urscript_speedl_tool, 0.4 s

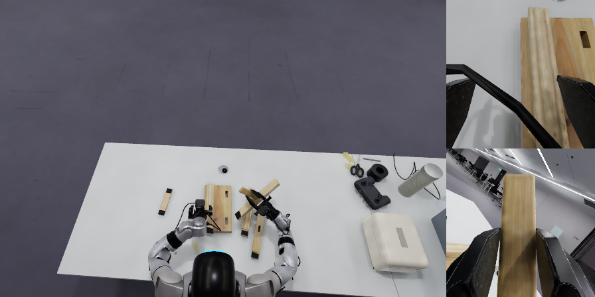R 139 997 465, -76 -27 59, 61 -59 52, 28. L -69 1110 455, 0 64 76, 100 -1 0, 69. Camera 1207, 2 82 57, 100 -3 0

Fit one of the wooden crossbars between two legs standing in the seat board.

speedl(in_tool([0.002, -0.001, 0.001, 0.00, 0.01, 0.00]), a=5) # right
rq_move(255) # right
speedl(in_tool([-0.009, 0.055, 0.017, -0.01, 0.01, 0.00]), a=5) # left
rq_move(47) # left
